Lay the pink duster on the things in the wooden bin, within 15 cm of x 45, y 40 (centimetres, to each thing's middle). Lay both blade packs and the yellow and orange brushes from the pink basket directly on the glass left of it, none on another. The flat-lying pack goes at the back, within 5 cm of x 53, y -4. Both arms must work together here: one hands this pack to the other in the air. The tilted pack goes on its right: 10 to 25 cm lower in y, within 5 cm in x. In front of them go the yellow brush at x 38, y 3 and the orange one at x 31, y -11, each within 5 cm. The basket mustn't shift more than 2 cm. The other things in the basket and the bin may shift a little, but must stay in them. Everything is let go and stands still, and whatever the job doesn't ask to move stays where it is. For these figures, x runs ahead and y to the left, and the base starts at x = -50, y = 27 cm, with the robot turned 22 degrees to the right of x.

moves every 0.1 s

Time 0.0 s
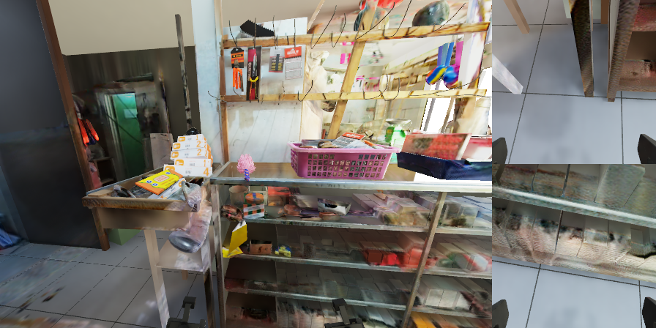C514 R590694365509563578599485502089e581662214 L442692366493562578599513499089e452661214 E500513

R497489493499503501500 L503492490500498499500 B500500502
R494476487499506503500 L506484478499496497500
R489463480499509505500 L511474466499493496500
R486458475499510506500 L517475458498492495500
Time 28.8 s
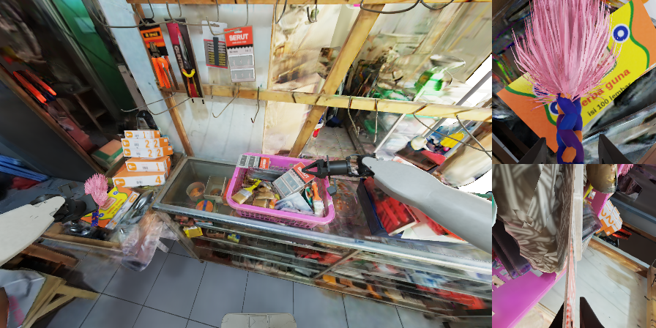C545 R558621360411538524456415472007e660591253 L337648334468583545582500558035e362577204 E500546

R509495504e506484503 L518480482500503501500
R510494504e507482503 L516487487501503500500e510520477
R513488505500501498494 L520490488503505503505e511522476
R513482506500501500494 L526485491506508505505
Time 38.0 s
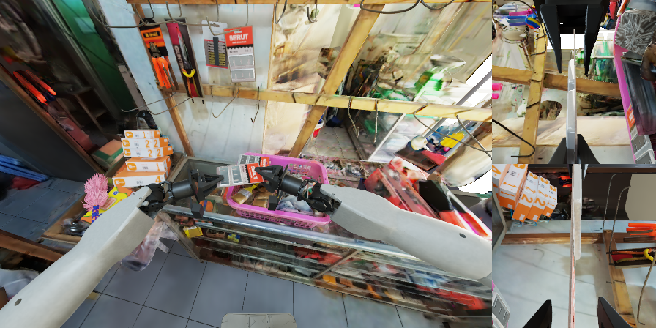C545 R508602342412501548499400501030e649603259 L482601335594501535499600501006e381614220 E500546

hold
hold
hold
R511499495500500500505 L489499498
R521500491500500500505 L478500496499499501494
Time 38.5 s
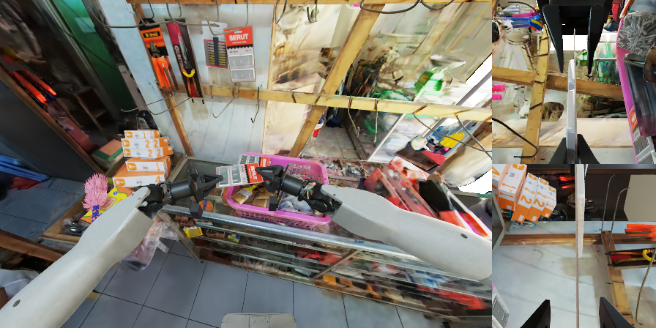C545 R510601341412500547500400500033e650602258 L480600334594499535500600501006e380613219 E500546

R530505497499500498507 L471508501497494502495e478471486
R533510506498500496505 L468514506497491504495e477468487
R528512519497500496500 L472517513496489506494
R521513528496499495500 L478517519496487506495
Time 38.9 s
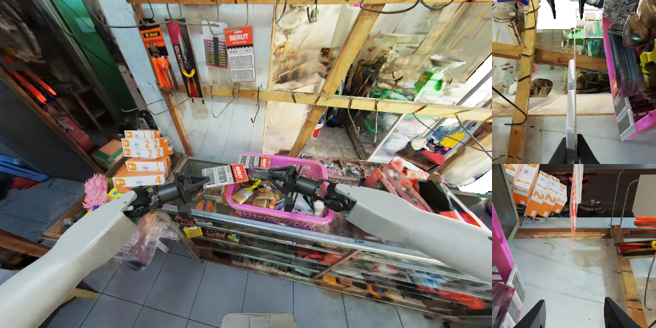C545 R520605342411505546496400503039e656597253 L469605336589505544496600497006e373604214 E500546

R515510528497500495500 L485514516496489503495
R510506528498499496500 L488512514497490503495
R508509529498498496500 L486514518496489504494
R510511534497499495500 L485514520497488504494
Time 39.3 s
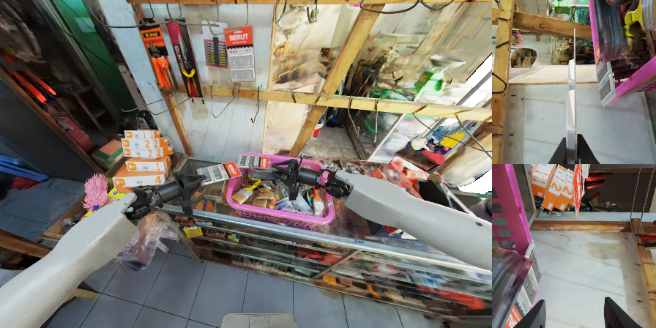C545 R526611356411514544488401508039e654596258 L463611344579513559491599490006e374604213 E500546

R510510534497499495500 L485513520497488503494
R509510534497498496500e487504516 L485513519497488504494
R509510534497499496500e486505516 L486512519497488504494
R508511533497499496500 L486511520497488504494
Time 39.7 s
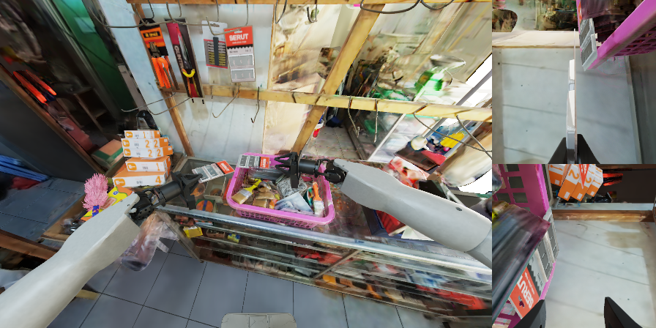C545 R530616368412522542482402512039e650597263 L457617351569519570489598484006e375607213 E500546

R508511532497498495500 L486511521497488504495
R509510534497499495500 L485510521497489504494
R508507533498499496505 L484510522497488504495
R506506528498499497505 L484510522497487504494
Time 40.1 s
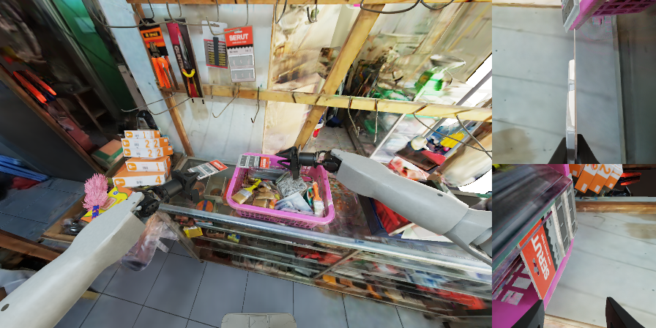C545 R534622380413530538475405516041e645597270 L451623359555527579487596476006e378610216 E500546

R504506522498499497500 L487509519498489503494
R501502512 L493504511499494502494
R501500508 L493502510499495502494
R501500506499499499500 L492502511499494503495
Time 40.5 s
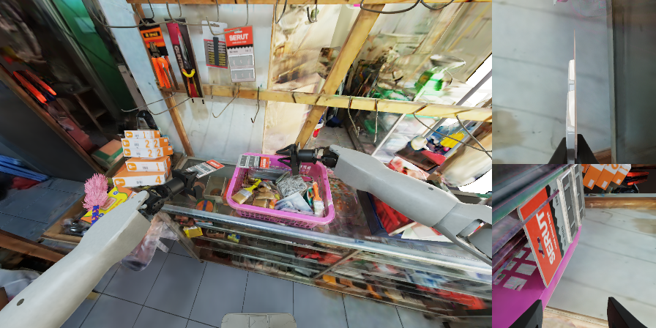C545 R536624386413533537471406517043e642597274 L447626364544531584487595471006e381614218 E500546

R501501506 L492502511500494503494
R500499506 L494502509500496502494
R500499505 L495502507499496501495
R500500503 L495500506499497501494
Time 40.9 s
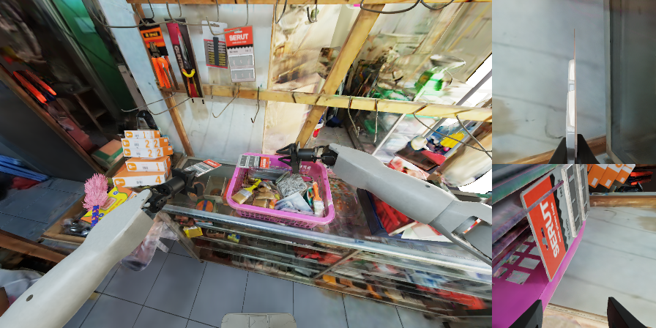C545 R537625388413534536471406518043e640597276 L445628367538533587488594469006e382615220 E500546

R499499501 L496500506500497501494
R499498500 L496501506500497502494
R499498501 L495502506499496502494
R499498501 L496500505
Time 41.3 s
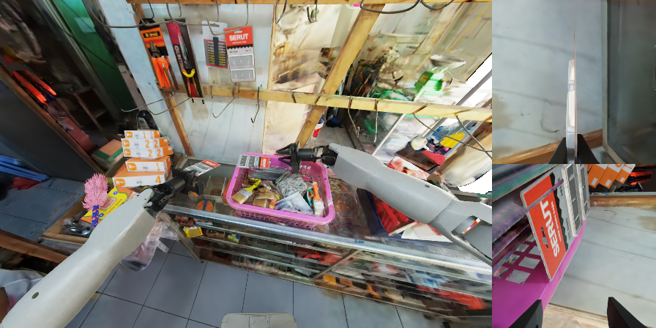C545 R537625388413534536471406518043e640597276 L444630368534535587488594468006e383616221 E500546

R499498500 L498497503
R499498500 L499497502
L498498501
L499498501
L499498501
L499498501
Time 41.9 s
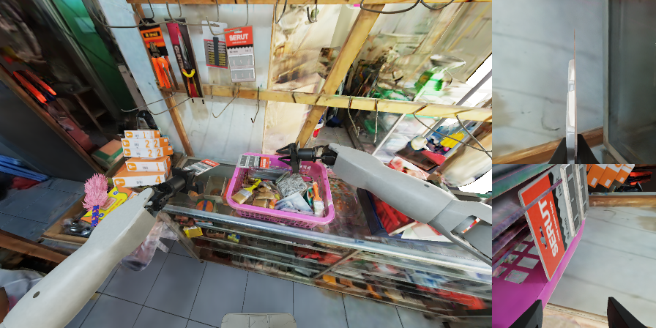C545 R537625388413534536471406518043e640597276 L443629369533535588487594468006e384617222 E500546

L499498501
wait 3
R496505502497500496500 L505507508498496501494
R492510504495501492500 L511515516496493501494
R487510506495501491500 L518517522496491500494
R485509507495501492500 L519518524495490500494
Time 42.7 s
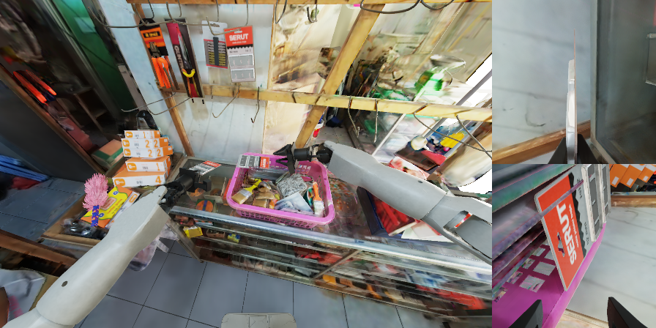C545 R534629389417544534462410523043e638597279 L445636374524540588488592462006e389622226 E500546

R488507506496500494500 L515512521496492500494
R488507506497500494500 L513513520497492500494
R487508505497500495500 L513519520497492500494
R490507503498500497500 L508515513498495500494
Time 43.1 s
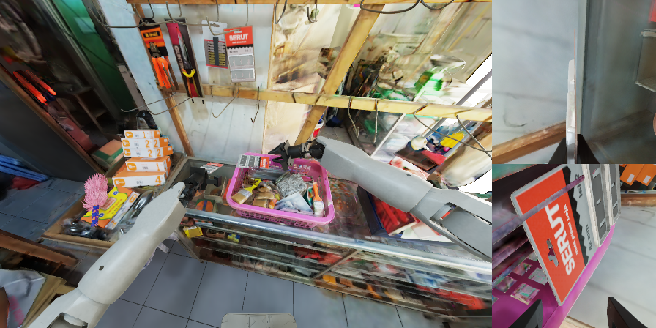C545 R529631392421552533456415528043e633596284 L451645382512546588493589454006e399629235 E500546

R489505501 L507512506499498499494
R490504501 L506514503499499500494
R491504501 L500513503
R492504500 L501509501
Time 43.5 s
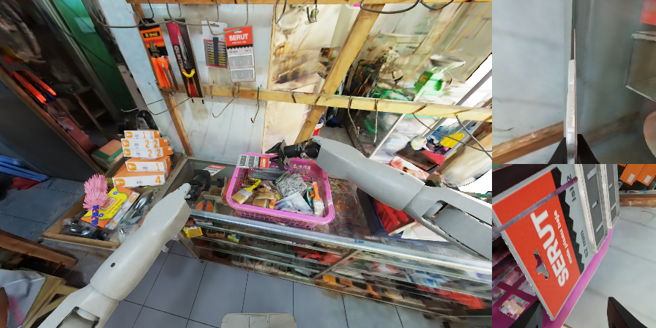C545 R525631394421552533456415528043e630596286 L452650384510548587494588453006e403631237 E500546

R495503499 L503505503498500500514
R498503498 L503506505495500500511
R500503498 L501508504491500501519
R500503498 L501510501487500501511
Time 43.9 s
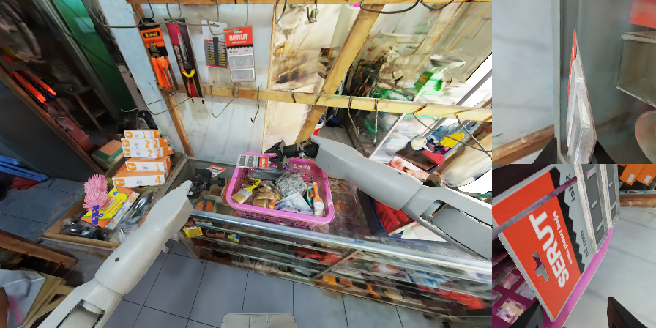C545 R525631394421552533456415528043e629597286 L452653385509553584493585447021e404630240 E500546

R500503498 L500514499485500502511
R500503498 L500516500485500502506
R500502499 L500517501486500501500
L500515501488500501500
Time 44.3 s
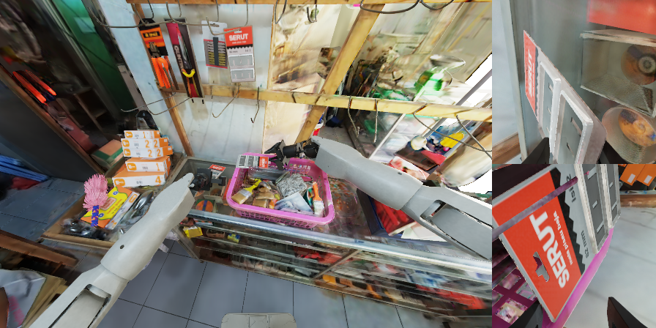C545 R525631394421552533455415528043e629597286 L452660384507572569491570429031e404628247 E500546

R500502499 L501509497492501501500
L501504492496501500500
L500502483
L499501477
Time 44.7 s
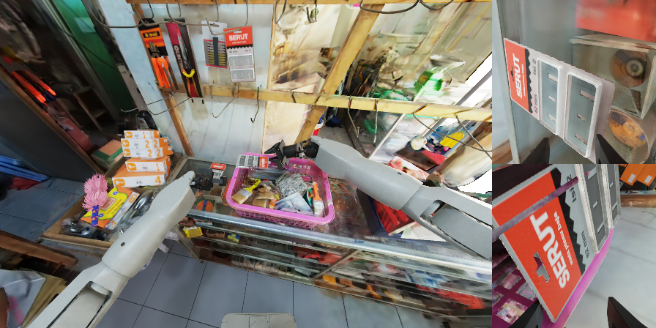C545 R525632394421552533455415528043e629597286 L453660382508575566491566426031e404627248 E500546

L497494476
L497485479498501500500
L501473486500504500500
L504466492502506500500
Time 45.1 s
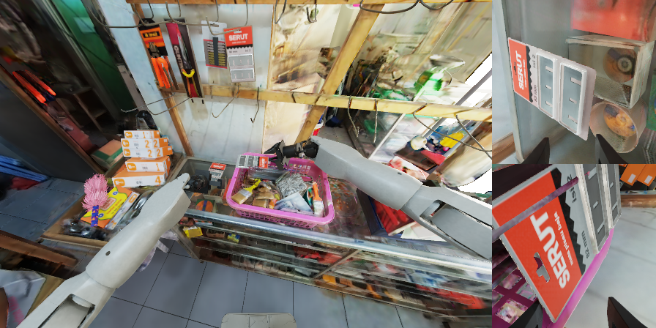C545 R525632394421552533455415528043e629597286 L453655375509575566490566426031e399626243 E500546

L503473495501505500500
L506474500501506500500
L510471505501508500500
L511471507501508500500
